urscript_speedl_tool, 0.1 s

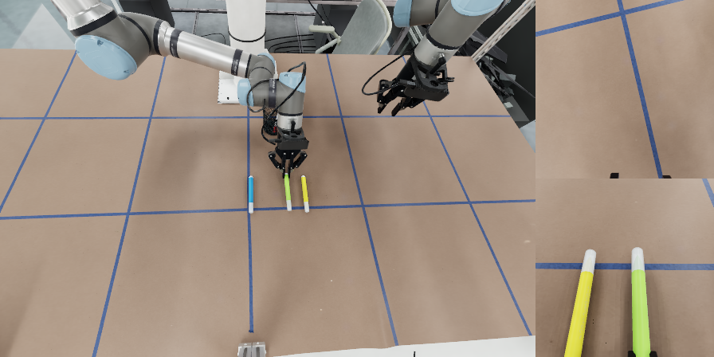R 99 678 328, 3 83 -56, -100 0 -5, 15. L 392 486 460, 0 100 0, -98 0 18, 41. Camera 703, 5 91 42, 100 -5 0

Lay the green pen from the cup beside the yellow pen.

speedl(in_tool([-0.007, 0.002, 0.007, 0.00, 0.00, 0.00]), a=5) # right
rq_move(253) # right
speedl(in_tool([0.000, 0.000, 0.000, 0.00, 0.00, 0.00]), a=5) # left
rq_move(137) # left
